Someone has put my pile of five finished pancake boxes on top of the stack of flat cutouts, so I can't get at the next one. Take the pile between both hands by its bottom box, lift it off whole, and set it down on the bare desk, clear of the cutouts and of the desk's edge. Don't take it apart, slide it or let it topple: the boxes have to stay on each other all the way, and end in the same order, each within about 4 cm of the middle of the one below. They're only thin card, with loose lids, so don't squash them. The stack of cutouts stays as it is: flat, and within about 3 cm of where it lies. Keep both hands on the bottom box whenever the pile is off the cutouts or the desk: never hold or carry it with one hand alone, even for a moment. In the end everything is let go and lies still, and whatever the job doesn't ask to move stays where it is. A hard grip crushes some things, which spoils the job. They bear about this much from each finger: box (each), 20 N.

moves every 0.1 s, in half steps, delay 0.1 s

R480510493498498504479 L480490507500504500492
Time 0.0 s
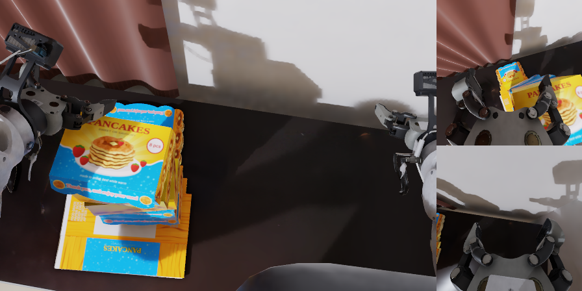C572 R591702336499557582600500500121e598693210 L446670330534560572591499458121e405678224

R459520487496496506479 L459480513502508500492
R439528480493492511467 L435476518504510500487e451456493
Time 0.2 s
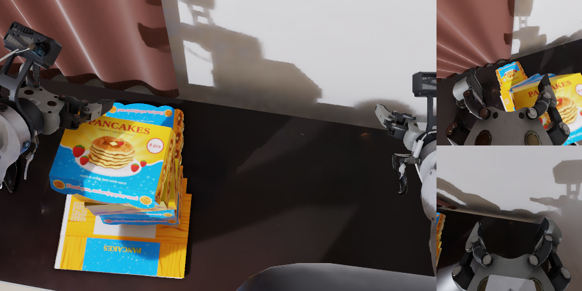C572 R588704335498558582600502501104e597694209 L443669331537560571589499454114e403676224

R432532477493490513477 L427482515504512500491e445446486
R432532477493490513486 L417490514502512504495
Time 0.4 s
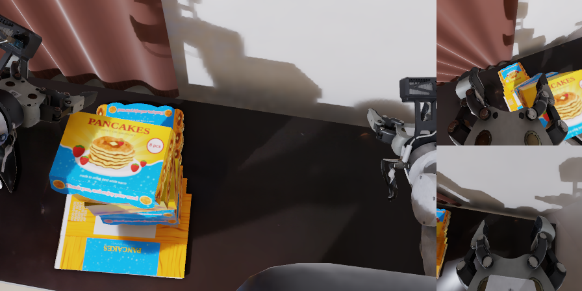C572 R582706333493560580600506504084e596695208 L436667332541558570586500449107e399672224

R455522483495494508500 L444494508
R453522483493494509479 L452508499502508500492
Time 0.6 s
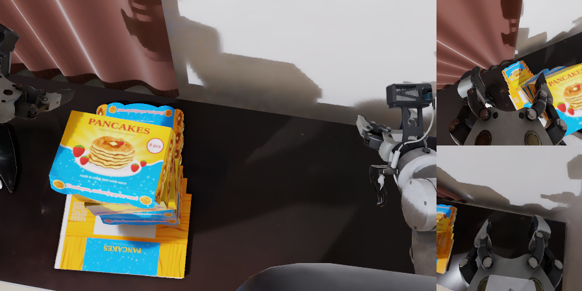C572 R577709331489561578599510507081e594695207 L430666334542559569585501447106e396670223

R442526480491492513480 L449526487504516500492e480480467
R428534477491488517487 L431536485502514498495e477478463
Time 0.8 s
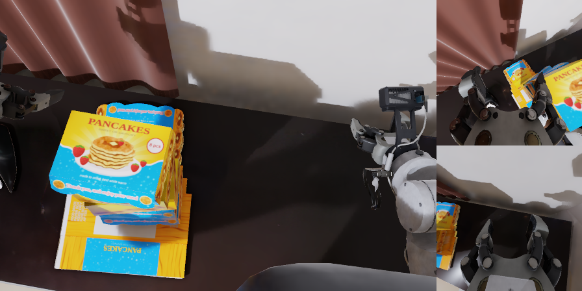C572 R572712329484563576599514509064e593696207 L426668332547557567581502441099e395668221

R455522485495492510500 L453528487500508500500
R457524485493494511479 L469536484502508500492
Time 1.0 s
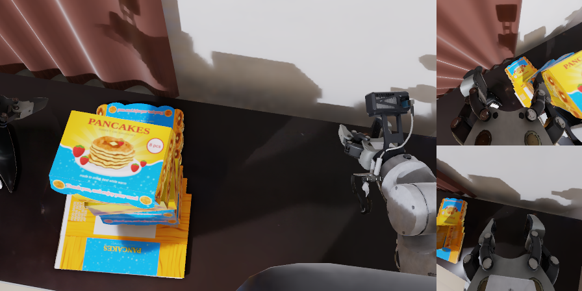C572 R567714327479564574598518512062e591697206 L420671331550557565579502439099e394667218

R444526480491492513479 L476550474504516500492
R430534475489488515486 L470566468502516498495
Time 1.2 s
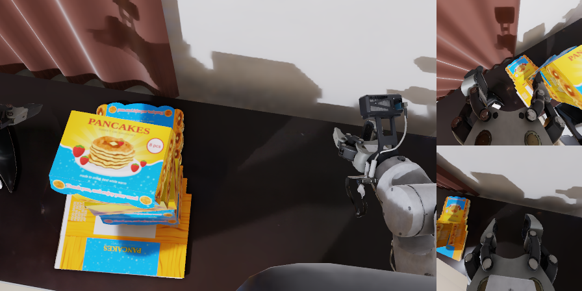C572 R562716326475565572597522514044e590697205 L419676328554556563575504433092e394668216

R453524483493492511500 L479542481500508498500e497496478
R457524485493492511479 L487544481500508500492e495494480
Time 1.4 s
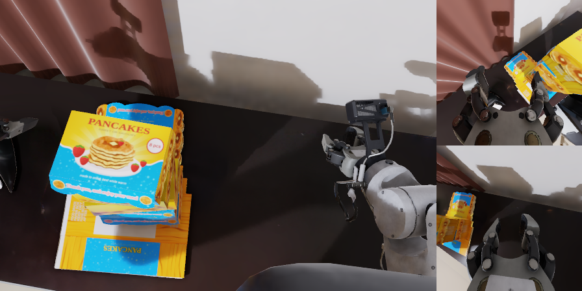C572 R557719324470565569595527516042e588698205 L416680326557555561572503431091e394668214

R444528480493490513480 L492556472502516502492
R432534475491490515487 L490574465502518500495
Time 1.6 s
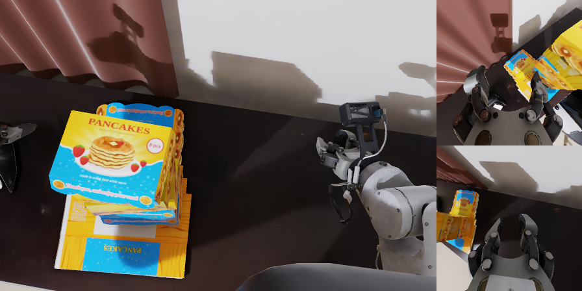C572 R552721322465566567593531519024e587698204 L416685324560554559568505427084e393666211

R453522483493494511500 L490552475500510500500
R455522483493492511483 L496562468498514504492e449400483
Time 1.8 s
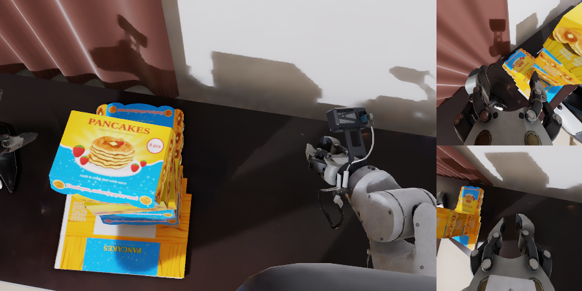C572 R547724320461566564591535520022e585698204 L415689322562552558565506424084e389659208

R444526480491490513483 L500576464498518502492e460412499
R432534477489490515491 L499586460496520504494
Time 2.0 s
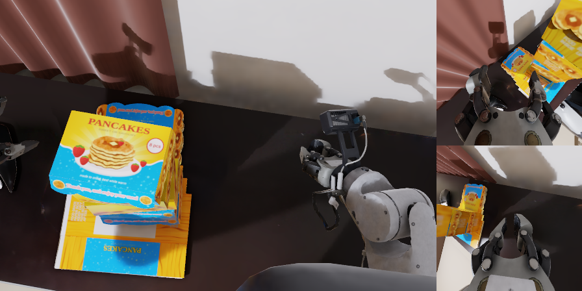C572 R542726319456566561589539522004e583699204 L416694320566551555560508421077e385652208

R453522483493494511500 L496562470496512502500
R453522483495492510500 L500552476500512500500e493482515
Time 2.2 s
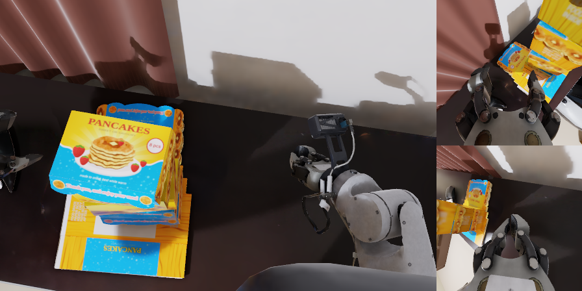C572 R537729317452566558587544523002e582699204 L415702316568553551556507418076e383648209

R444526480493490513500 L504558476502516502500e496488522
R432534475489490515500 L504578468500518502500
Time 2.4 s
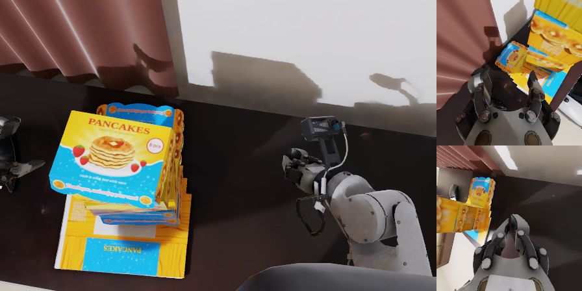C572 R532731315447565555584548525002e580699204 L416707314571552548551509414076e383647211

R455522483493494511500 L503548482502512500500
R453520483493492511500 L505546486502510500500e498490528
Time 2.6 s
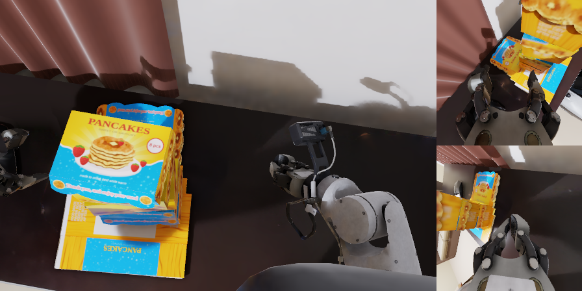C572 R527733313443564552582552525002e578699204 L416713311573552544547509412076e383648213

R445526482493490513500 L511554483504516500500e499492538
R432532477491488515500 L510576469500520502500
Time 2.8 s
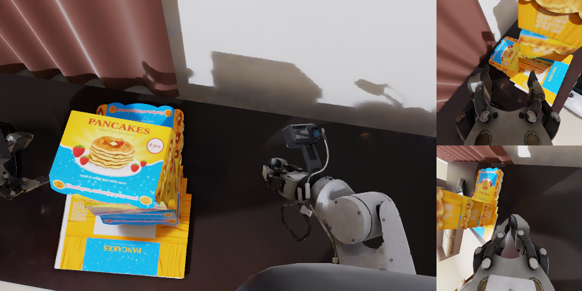C572 R522736312439563548579556527002e577700204 L417718309576551541542511410076e383648216

R455520485493494511500 L505548486500512500500
R455518485493494511500 L509544491502510500500
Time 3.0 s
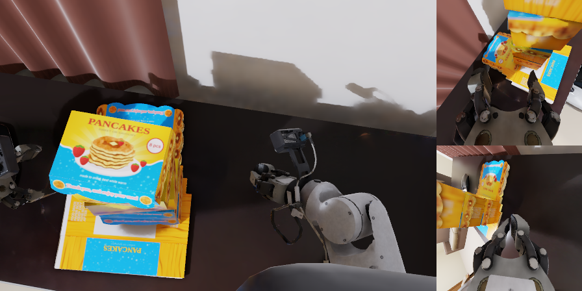C572 R517739309435562544576559527002e575700204 L418724307577551537537511408076e384650218

R445522482493492513500 L511554489504514500500e514524535
R434530476491488515500 L517570481504518500500e521532541
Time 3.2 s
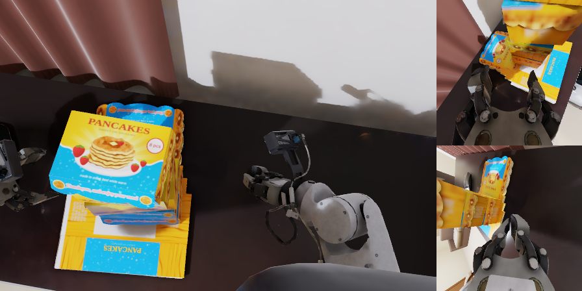C572 R512741308432560541572563528002e573700205 L419729306579550534533512406076e386653221

R453520485493492511500 L509548489502512502500
R461516489493494511500 L510538495502510500500
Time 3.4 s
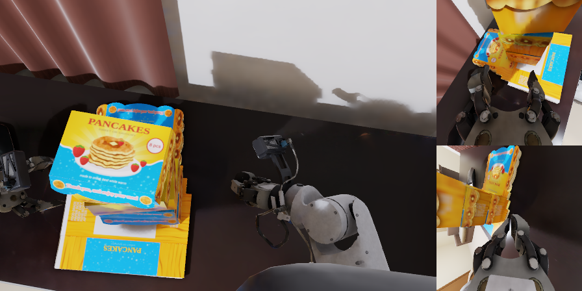C572 R507743306428558537569567528002e571699206 L420735304581551530527513405076e388656224

R461514489493492513500 L510538495504514500500
R461516487493492511500 L512540495502514500500
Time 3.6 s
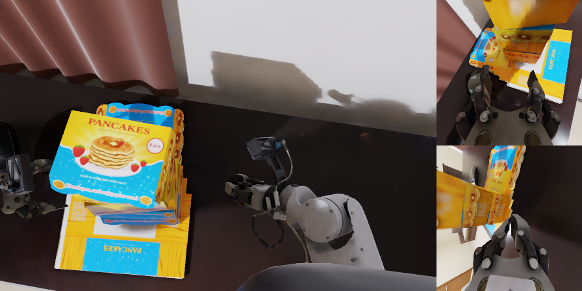C572 R503745305424556534565570529002e570699207 L421739303582551527522514404076e390659227

R469512490495494508500 L508530499502510500500
R475508492496496506500 L506522502504506500500
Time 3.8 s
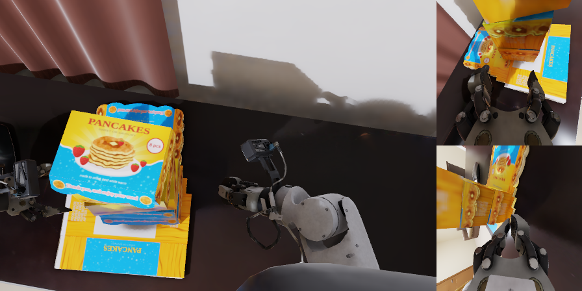C572 R500746304422554531562573529002e569699208 L422742303583551524519515403076e392661230

R480508495496496506500 L506518500502506500500
R482506495496496506500 L506516498500506498500e512504527
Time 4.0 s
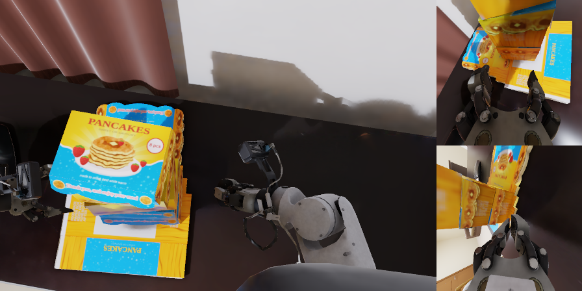C572 R498747303421553530561574528002e568699209 L422744302583550522516516403076e393663232

R486504497496496504500 L504512502502506500500e510502525
R486502495 L502514498
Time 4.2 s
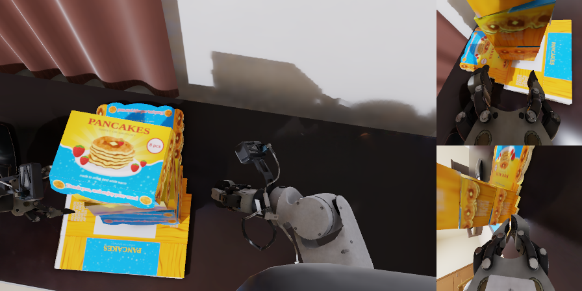C572 R497748303420552528559576528002e567699210 L422745302584550521515516402076e394663234

R486502497498498504500 L504512500502504500500
R486504495498496504500 L504512498500506500500
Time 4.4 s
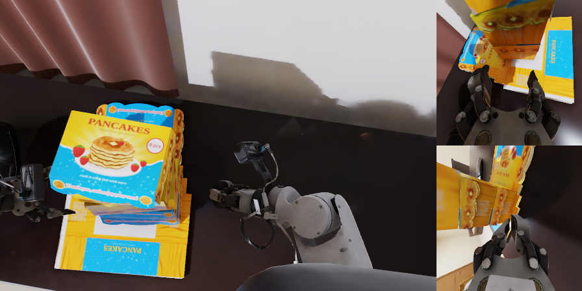C572 R496748302419552527558576528002e567698211 L423747302584550520513517402076e396664235

R488506497496496504500 L504510502
R492500499 L502506504
